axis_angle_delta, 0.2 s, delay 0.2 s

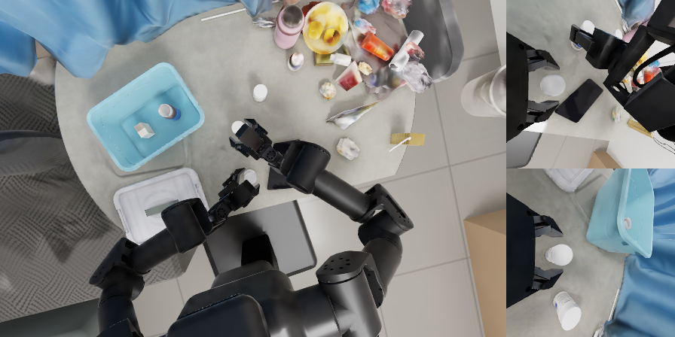R 394 -130 76, 60 37 -71, 51 -86 -1, 68. L 234 -106 80, 25 -60 -76, -92 -39 0, 64. Camera 350 -144 1054, -9 1 -100, -33 -94 2

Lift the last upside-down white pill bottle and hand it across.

right position: -0.1 -0.5 4.3; rotation: 0.93 0.21 -0.31 12.0; gripper: 6.8
left position: 0.0 0.0 -0.8; rotation: 0.10 0.12 -0.99 0.5; gripper: 1.0
